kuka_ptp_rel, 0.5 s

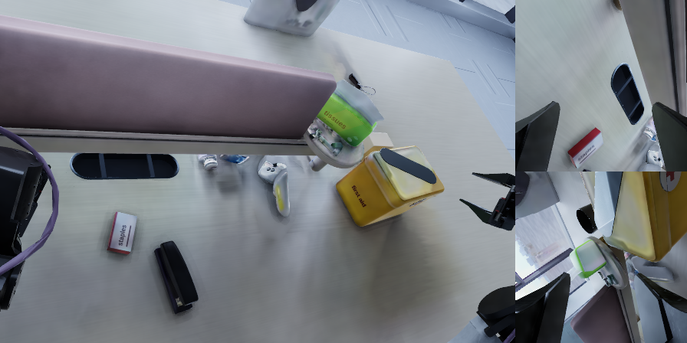R joints -63 127 138 -68 -37 55, 334 -696 276, 74 -12 -66, -62 24 -75, 59. L joints -19 99 62 -5 -15 -81, 451 168 115, 76 2 -65, 61 -37 70, 86. Camera 150 195 700, 41 -56 -72, -29 -83 48

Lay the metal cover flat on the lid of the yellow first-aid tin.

END
